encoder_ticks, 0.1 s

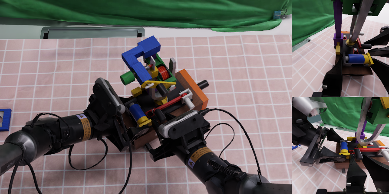R joints 38 107 -42 7 -39 -1, 371 -12 96, 76 53 -39, 55 -83 -7, 31. L joints -18 106 -51 70 -36 -45, 388 52 92, 47 -72 -51, -84 -54 0, 71. Camera -1 14 861, 49 1 -87, 3 -100 0
2480,3264,1571,2132,1607,2041,31,1847,3251,1466,2848,1641,1537,71

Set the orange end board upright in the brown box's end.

2476,3266,1565,2133,1607,2044,25,1844,3251,1466,2848,1640,1537,64
